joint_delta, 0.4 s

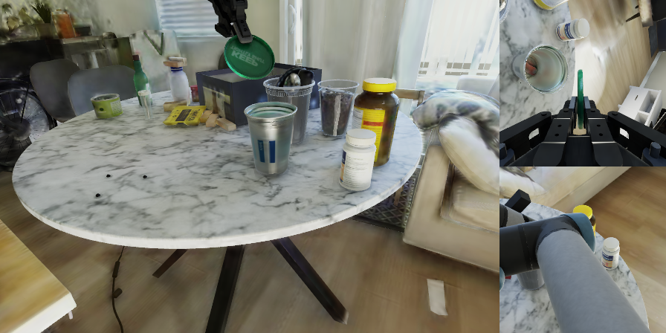R joints -208 -72 96 -117 -134 -2, 507 -317 243, -29 -63 -72, -35 -63 69, 8. Camera 97 -648 273, 69 56 -46, 60 -79 -5

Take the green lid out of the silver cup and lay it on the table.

R546498542470374495492
